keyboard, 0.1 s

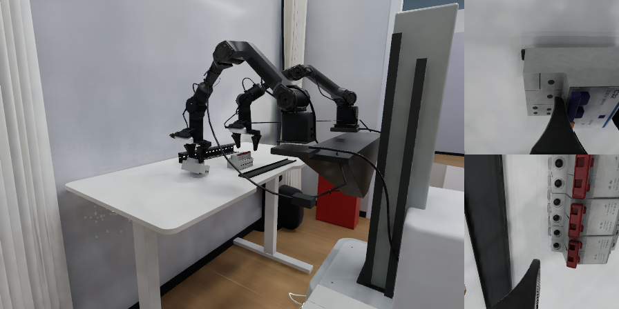R 67 225 1220, 8 99 7, -79 2 62, 89. L -149 247 1074, -3 100 4, -81 -5 59, 47. Camera 314, 0 21 98, 100 0 0

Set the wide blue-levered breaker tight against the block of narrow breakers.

R> d8 f1 i1 l1 L> d14 w3 i1 l2 x44
